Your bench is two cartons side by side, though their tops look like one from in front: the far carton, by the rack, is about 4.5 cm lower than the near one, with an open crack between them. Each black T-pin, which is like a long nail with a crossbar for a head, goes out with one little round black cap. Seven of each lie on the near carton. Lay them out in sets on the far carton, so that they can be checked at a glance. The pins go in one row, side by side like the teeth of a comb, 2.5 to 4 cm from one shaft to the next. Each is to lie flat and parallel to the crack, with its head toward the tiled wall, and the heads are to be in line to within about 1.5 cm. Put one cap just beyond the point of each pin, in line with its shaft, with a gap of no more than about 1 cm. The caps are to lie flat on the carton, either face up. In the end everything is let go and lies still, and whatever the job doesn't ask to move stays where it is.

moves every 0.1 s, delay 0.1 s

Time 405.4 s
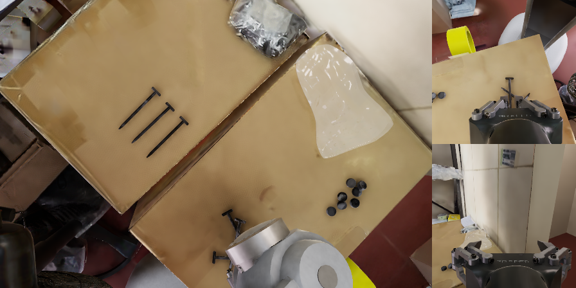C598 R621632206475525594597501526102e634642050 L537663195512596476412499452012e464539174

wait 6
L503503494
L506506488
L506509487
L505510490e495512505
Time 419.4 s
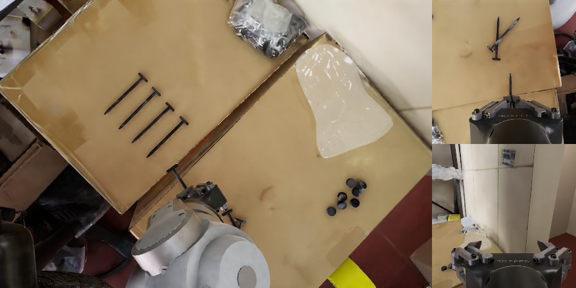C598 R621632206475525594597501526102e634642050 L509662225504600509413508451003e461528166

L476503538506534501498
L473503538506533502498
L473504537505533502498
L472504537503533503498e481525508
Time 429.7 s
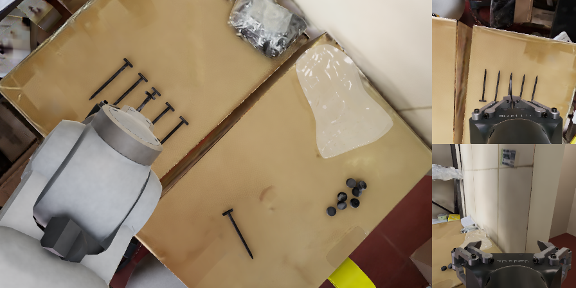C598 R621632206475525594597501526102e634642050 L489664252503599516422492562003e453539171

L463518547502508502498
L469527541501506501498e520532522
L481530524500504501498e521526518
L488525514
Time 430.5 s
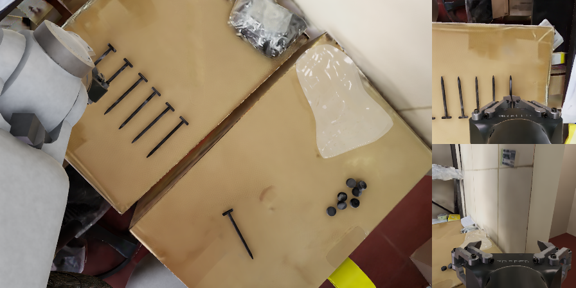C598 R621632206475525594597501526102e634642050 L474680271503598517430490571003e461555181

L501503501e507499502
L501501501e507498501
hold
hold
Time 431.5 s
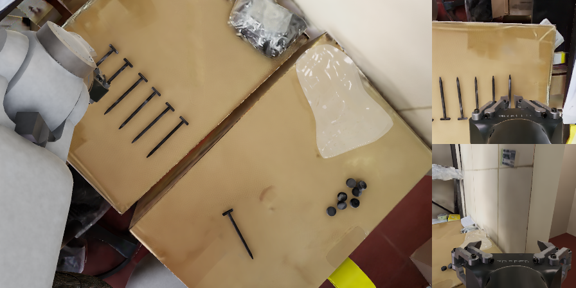C598 R621632206475525594597501526102e634642050 L474681271503598517430490571012e463555181

hold
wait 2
L501487500
L501474499
L510462489501491500500
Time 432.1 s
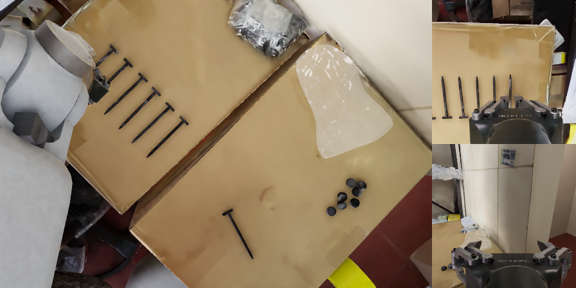C598 R621632206475525594597501526102e634642050 L475678271503598517430490571013e463552180

L519461477500484499500
L535473460498479498500e509457480
L540485451498474498500e517460481
L542497443497474499500
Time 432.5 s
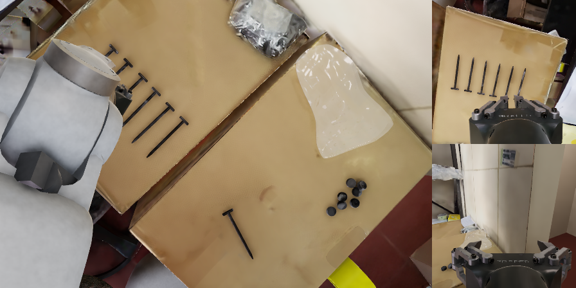C598 R621632206475525594597501526102e634642050 L484664262501598519413491549013e464538174

L541502443498474498500
L542503444499474499500
L540502444499474499500e511484488
L540502445499474499500e500491492
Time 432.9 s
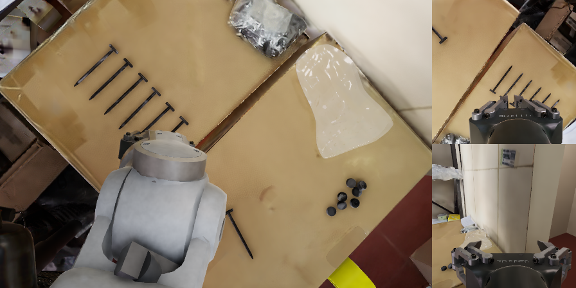C598 R621632206475525594597501526102e634642050 L502662242497598518401495510013e475526167

L543502444499473497500
L543501448500475498500
L539500450500476499500e503501502
L533501457500481499500e492509508
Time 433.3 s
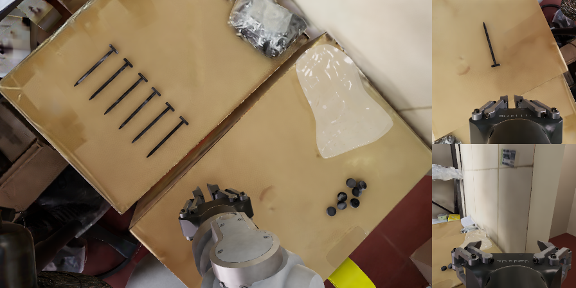C598 R621632206475525594597501526102e634642050 L518662222493598517405499470013e479523164

L532502460499486498500
L523501470499492499500
L517500478e492511509
L507500489e487512509
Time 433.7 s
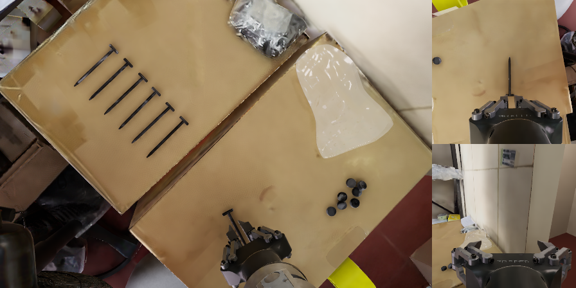C598 R621632206475525594597501526102e634642050 L529662209491598516412500453013e479525166

L504502493
L500501498
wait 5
L502506495
L504512490
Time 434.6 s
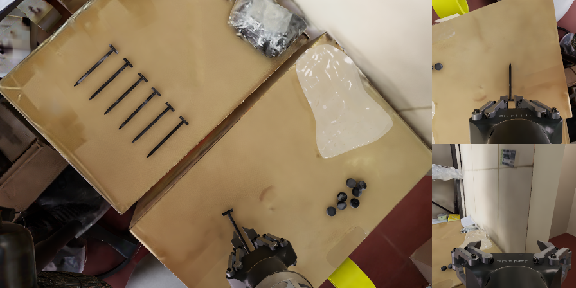C598 R621632206475525594597501526102e634642050 L531663207492598516412500453013e476528169

L504516491e492520515
L503515495e487525517
L501512497
L501508500
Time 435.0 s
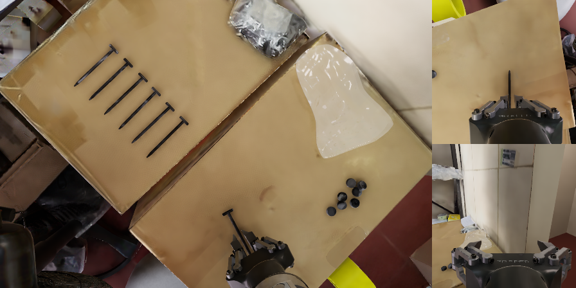C598 R621632206475525594597501526102e634642050 L531668204491598515412500453013e473534173

L500506502e491516509
L500505502e488518510
L501504500
L502503500
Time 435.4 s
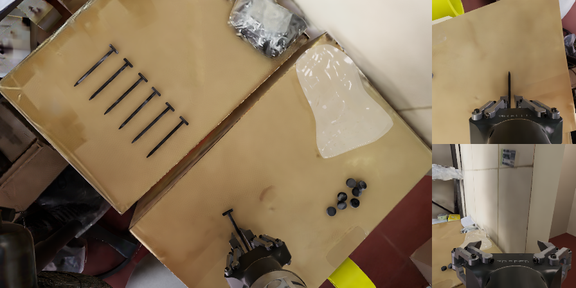C598 R621632206475525594597501526102e634642050 L531671205491598516412500453013e470539175

L502503500
L501504501e491515507
L501504501e489517508
L501504500
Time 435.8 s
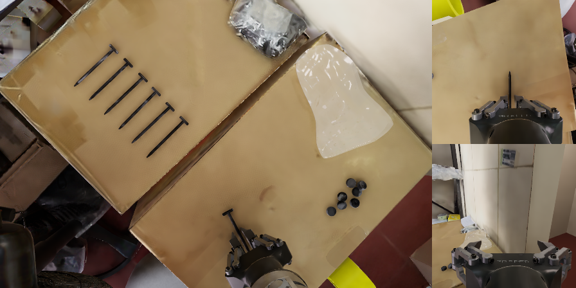C598 R621632206475525594597501526102e634642050 L531671205491598516412500453013e469541176

L501504500500500500487
L501504500500500500487
L501503500500500500493
L501501500
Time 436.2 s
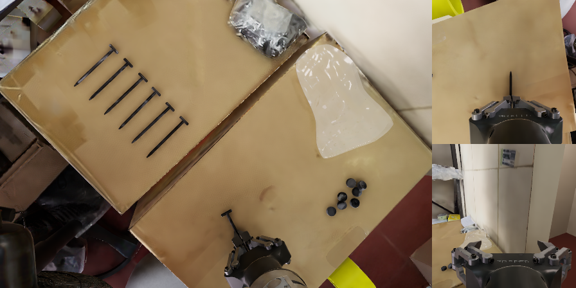C598 R621632206475525594597501526102e634642050 L531671205491598515412499453003e467543177

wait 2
L501498500
L501494500
L501485500e490500498
L501477501e486498496
L501476501
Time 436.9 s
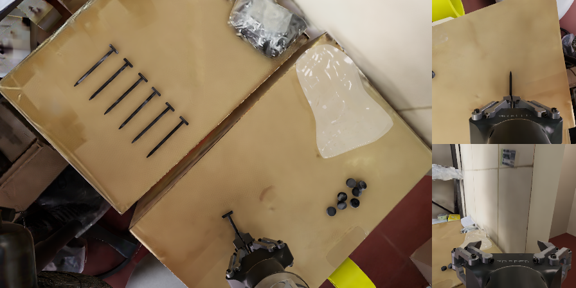C598 R621632206475525594597501526102e634642050 L531667205491598515412499453003e466543177

L501478500
L500486500
L500494500
L499498500
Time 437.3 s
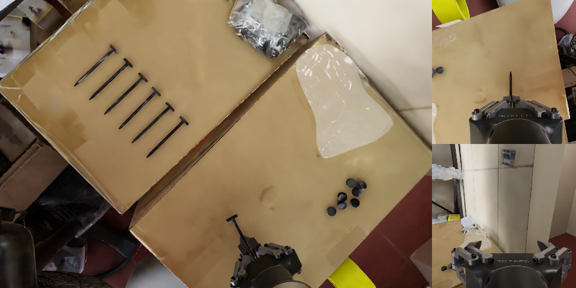C598 R621632206475525594597501526102e634642050 L532661205491598516412500453003e463541175

L499498500
L499498500
L499498500
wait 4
L492500510500501499498
L484501519501503499498
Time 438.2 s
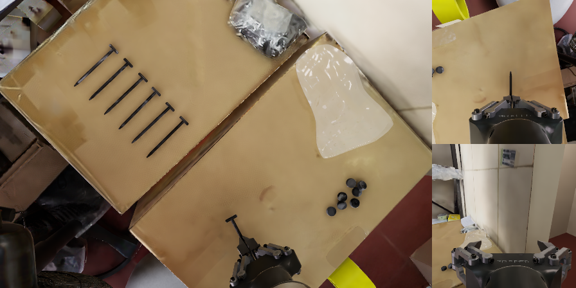C598 R621632206475525594597501526102e634642050 L531661205491598515411499454003e462540175

L473503534502510500498
L468503540501517501498
L461503547500521502498
L459503551500524502498
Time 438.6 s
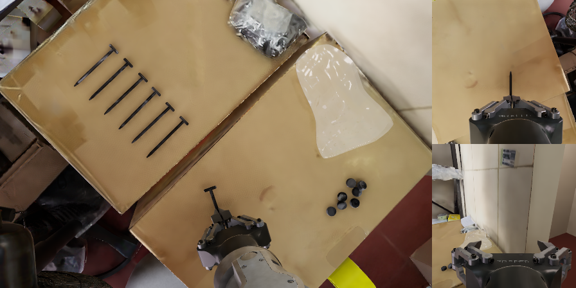C598 R621632206475525594597501526102e634642050 L520662218494598517404499472003e454542173

L456504553500524502498
L456505552500524503498
L456505551500524504498
L456505551500524504498
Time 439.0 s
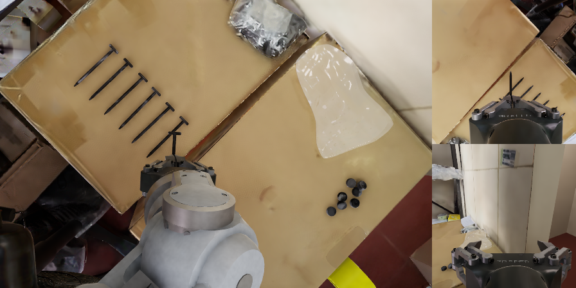C598 R621632206475525594597501526102e634642050 L504663238497598519401495511003e447545171

L455505552499524504498
L456504552499524504498
L447500558500529507498e557479512
L435500564500532508498e539506517
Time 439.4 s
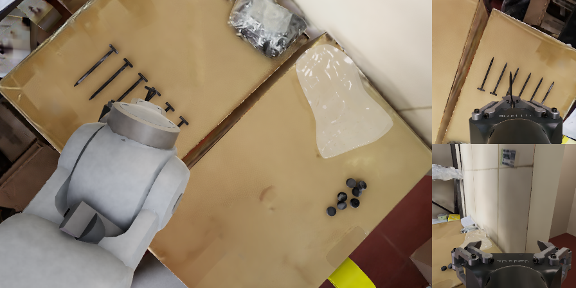C598 R621632206475525594597501526102e634642050 L492666255501598520409492541003e453544173

L437511560498529508498e531528523
L444521553497526507498e528544527
L459528537496516505498e523548525
L476527523497505503498
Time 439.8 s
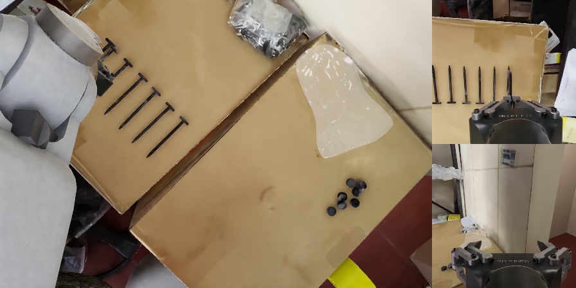C598 R621632206475525594597501526102e634642050 L474672273501599517429489569003e463552180

L494518512
L498513506
L500508502
L501507501
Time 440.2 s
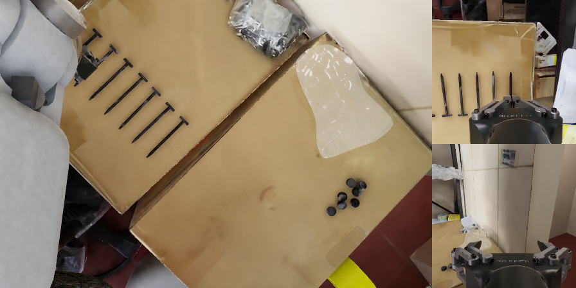C598 R621632206475525594597501526102e634642050 L470680278499599515431489571003e466562184

L502504500
L502502501
L502501500
L502501500
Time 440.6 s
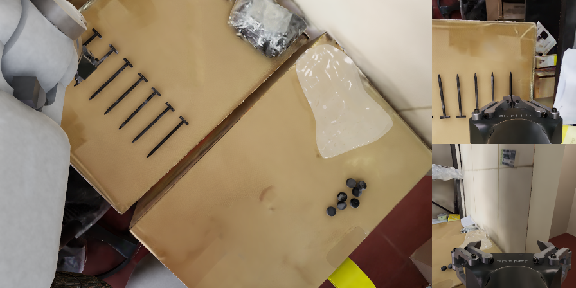C598 R621632206475525594597501526102e634642050 L470681278499599515431489571003e467563185

L502501500
L502501500
L502501499
L501501499
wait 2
L501501499499500500514
L501501499499500500511
L499500500500500500508
L497498502
L497498502
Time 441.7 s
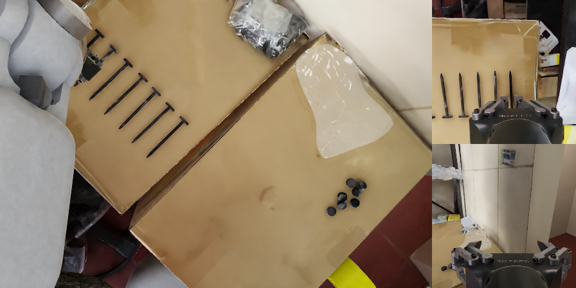C598 R621632206475525594597501526102e634642050 L471681277500599514431490572012e467564185

L498499501
hold
L500488500505499500510
L501476500510499501510
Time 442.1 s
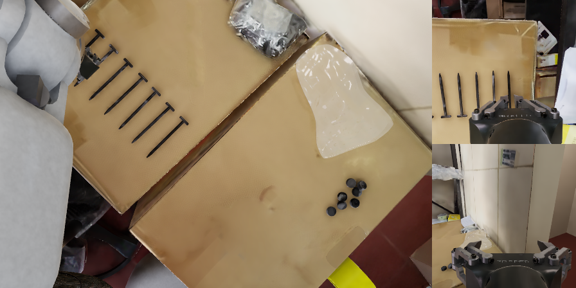C598 R621632206475525594597501526102e634642050 L470680278499599516431488571014e466562184

L515466490511492500507
L529467478509485499500
L540477467503478497500e506462484
L544487464499472495500e518473491
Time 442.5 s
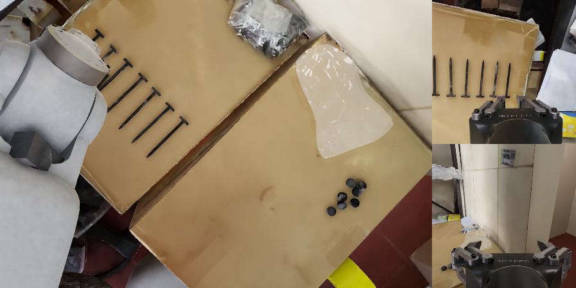C598 R621632206475525594597501526102e634642050 L475667276495595530419478554022e461546177

L544496465496471494500
L544498467494471492500
L543498469493471491500
L543497471492471490500
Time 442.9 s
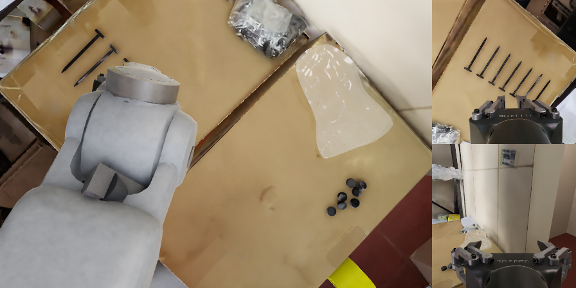C598 R621632206475525594597501526102e634642050 L493665261494598521401491514022e468539175

L542498471490471490500e499507504
L542497472489471489500e489513506
L545498471487470487500
L543498472485471489500
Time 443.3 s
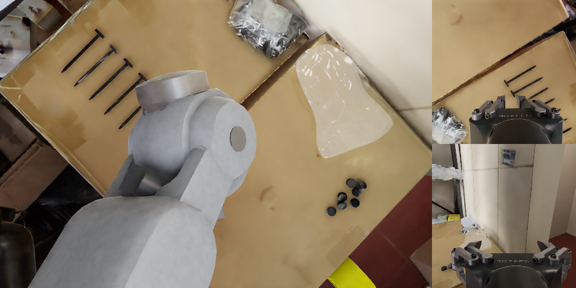C598 R621632206475525594597501526102e634642050 L510664248504600505405505471022e470541177

L542499473485471490500e493520509
L543499473485470491500e488522508
L544498470485469490500
L545498471487470491500
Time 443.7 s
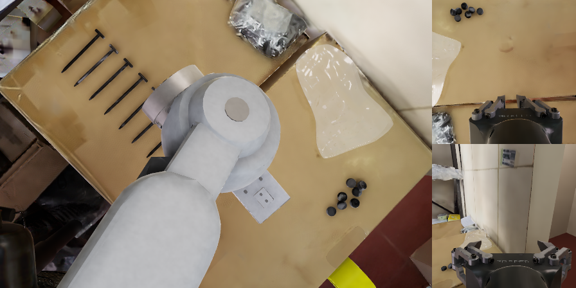C598 R621632206475525594597501526102e634642050 L528663237520597488428507431022e467547179

L543498469490470492500
L543500467492470493500e478505497
L541499466494472493500e474506496
L542499466495473492500
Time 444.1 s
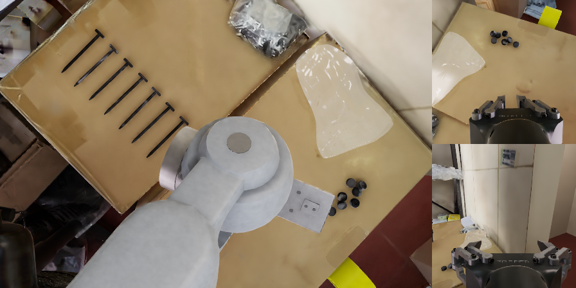C598 R621632206475525594597501526102e634642050 L545662227537592490468503405022e462549179

L536500467496480495500
L533500468497487497500
L527500476499494498500
L520500481e512492500
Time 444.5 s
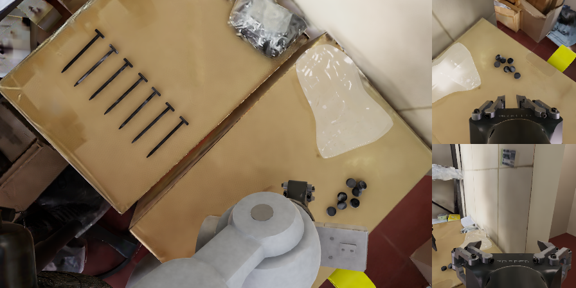C598 R621632206475525594597501526102e634642050 L559662216545589498495500400022e457550178

L511500490e511491499
L504500496
L500500500
L500500500
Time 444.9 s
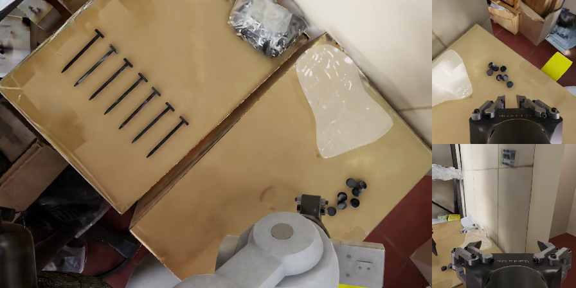C598 R621632206475525594597501526102e634642050 L562662213545589498495500400022e460549178

hold
L508505500
L517510499
L518514497
L515513499
L510511500e513502503
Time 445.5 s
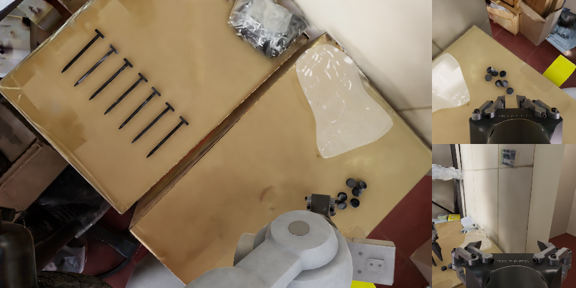C598 R621632206475525594597501526102e634642050 L567666212545589498495500400022e464551180

L507508500e511500502
L502507501
L503505501
L503505499
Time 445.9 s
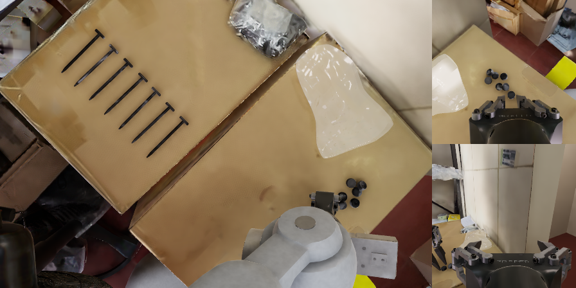C598 R621632206475525594597501526102e634642050 L570669213545589498495500400022e467552181

L502503499
L502502500
L502502500
L501502499
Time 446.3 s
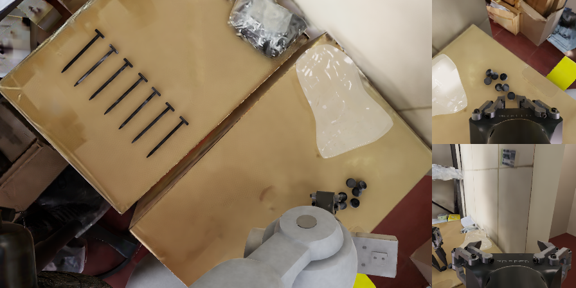C598 R621632206475525594597501526102e634642050 L570670213545589498495500400022e468552181

L501503499
L501503499500499500478
L501502499499499500478
L500502498499500500486
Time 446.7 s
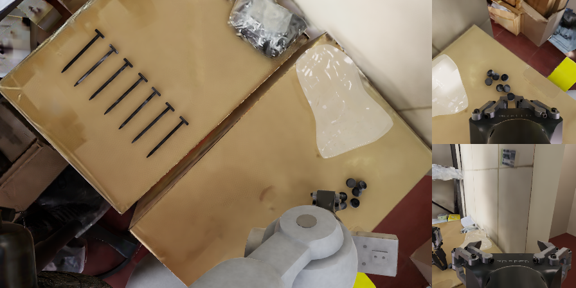C598 R621632206475525594597501526102e634642050 L571670213546589498496500400014e468552182

L500502497499500500487
L500502498500500500487
L500502498
L500498498
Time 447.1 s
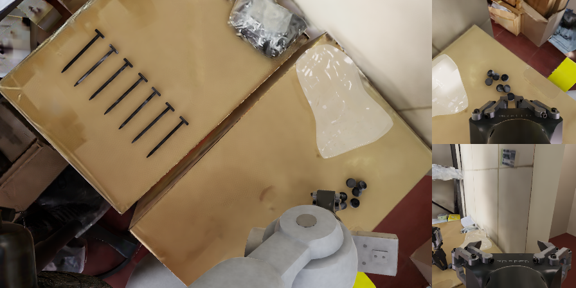C598 R621632206475525594597501526102e634642050 L571670213546589498496500400013e468552182

L499494498
L499486498
L500477500
L502474502
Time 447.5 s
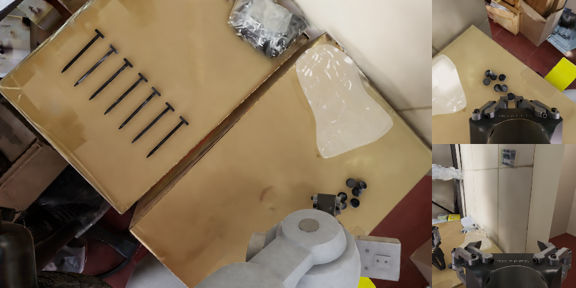C598 R621632206475525594597501526102e634642050 L570668212545589498496500400013e468551181

L501476502
L501485501e501488495
L501492502e502492497
hold
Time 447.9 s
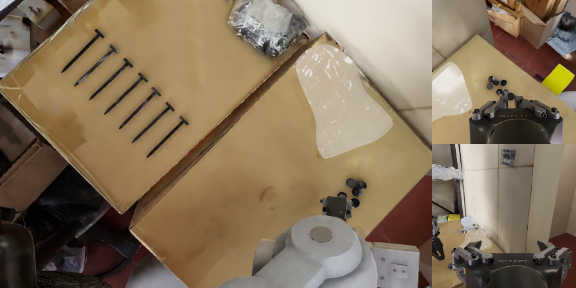C598 R621632206475525594597501526102e634642050 L571660212546589498496500400013e467546179

hold
hold
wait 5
L488500503500499500490
L476501506500498500490
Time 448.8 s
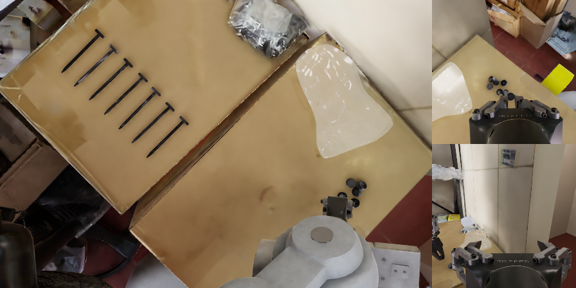C598 R621632206475525594597501526102e634642050 L570660212546589498496500400013e466546178

L457501511500491500490
L448502512500486500490
L440502513500482501490e460489480
L438503512499481501490e463487477
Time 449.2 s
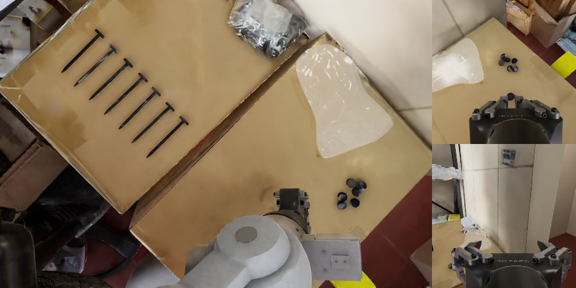C598 R621632206475525594597501526102e634642050 L553660218546589505511500401013e453544174

L435502514500481500490
L435503514500481500490
L436503512499480500490e466494474
L437502513500480500490e472492474
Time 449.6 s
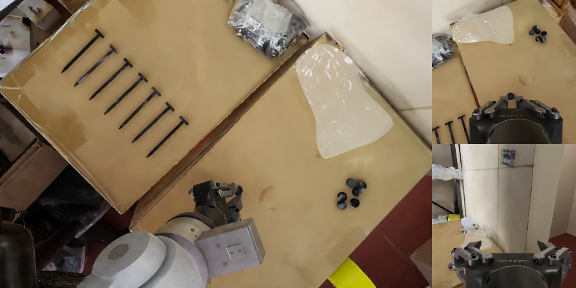C598 R621632206475525594597501526102e634642050 L527661224542589517538500408013e438542164

L436507515500481501490
L437513514500481500490
L448527511500482500490
L460538508500485500490e492513501
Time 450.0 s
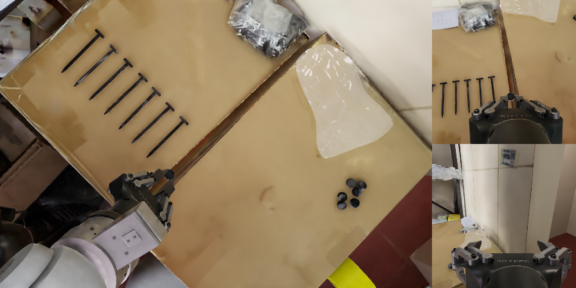C598 R621632206475525594597501526102e634642050 L502664231536589529562500421013e427542156

L478540501499492500490e503511511
L487534501499497501490
L496523501
L497517501
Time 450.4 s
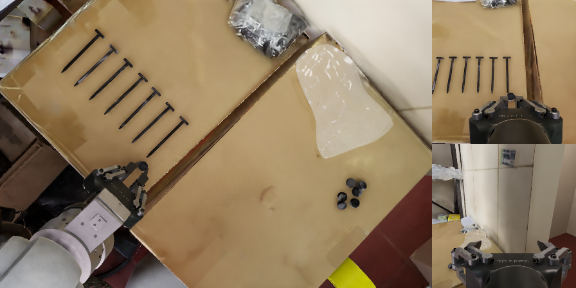C598 R621632206475525594597501526102e634642050 L495678232533589531570499428013e426547158

L498511501
L499508500
L499503501
L500502500
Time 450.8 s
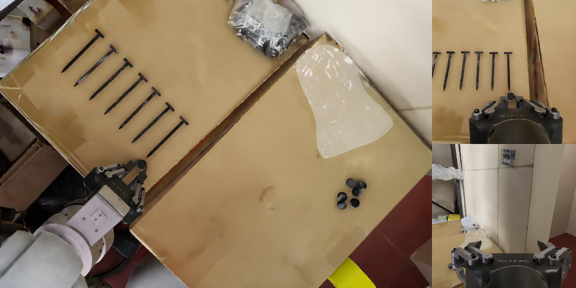C598 R621632206475525594597501526102e634642050 L494682232533589531570499428013e427549160

L500501500
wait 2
L500500500500500500514
L500500500500500500510
L500500500500500500507
hold
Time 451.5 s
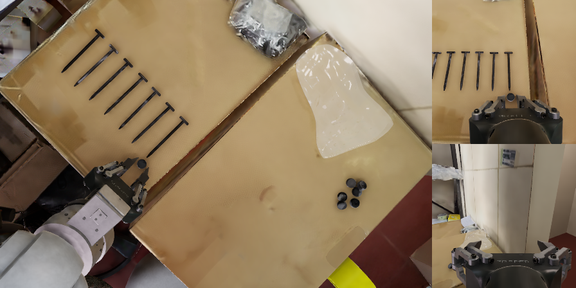C598 R621632206475525594597501526102e634642050 L494682232533589531570499428022e427549160

hold
hold
L500488500
L500477500
L510461501501507500500
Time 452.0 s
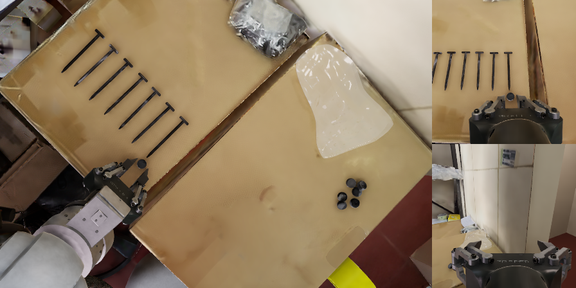C598 R621632206475525594597501526102e634642050 L494680232532589531570500428022e427548159

L517455498500513500500
L535459499500519500500
L549467500501523499500
L559481498501525499500
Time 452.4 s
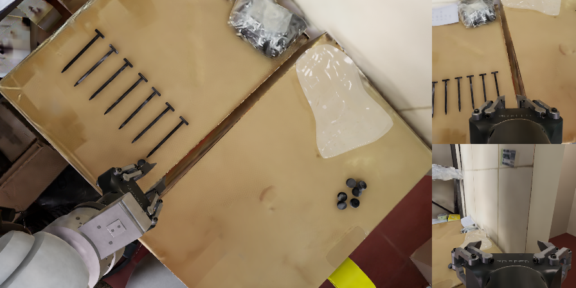C598 R621632206475525594597501526102e634642050 L504664231539589523553499415022e431540158

L560493499500524500500e543495528
L562500497500524500500e547502531
L561500500501524500500
L561501499500525500500
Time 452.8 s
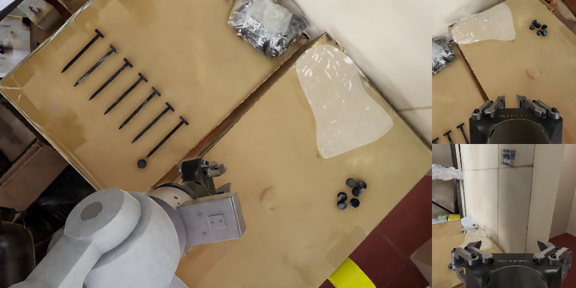C598 R621632206475525594597501526102e634642050 L529661228545589508519500402022e448539168

L562500500500525500500
L559499502501523500500e542522524
L556499502501521500500e538527521
L549499502500516499500
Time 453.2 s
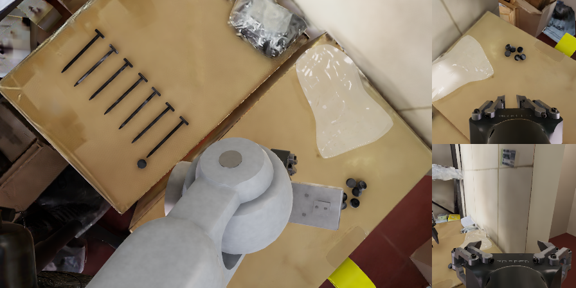C598 R621632206475525594597501526102e634642050 L553662226544589492483499401022e467545178

L543499502500512499500
L530499503501506499500
L523499502501503500500e508517507
L511499502e499514505
